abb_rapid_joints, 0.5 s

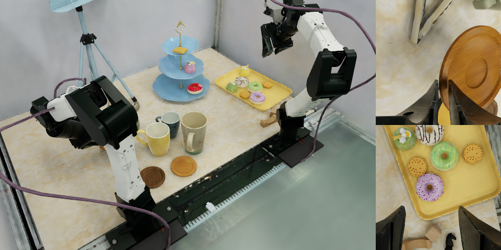R joints -31 54 66 -57 -12 -12, 228 -406 244, 68 -18 -71, -25 -97 0, 52. L joints 16 94 61 -42 41 17, 322 293 87, 39 -57 -72, -24 -82 52, 10. Camera -439 467 797, 61 -44 -66, -59 -81 0
T_ROB_R: MoveAbsJ [-30.8,54.1,65.8,-57.2,-11.6,-11.5], vmax, fine, tool0;
T_ROB_R: g_MoveTo 52.1;
T_ROB_L: MoveAbsJ [16.2,93.6,61.4,-41.7,41.5,17.1], vmax, fine, tool0;
T_ROB_L: g_MoveTo 9.6;

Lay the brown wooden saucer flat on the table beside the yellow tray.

T_ROB_L: MoveAbsJ [8.5,89.5,77.8,-61.1,41.4,13.5], vmax, fine, tool0;
T_ROB_L: g_MoveTo 0.0;
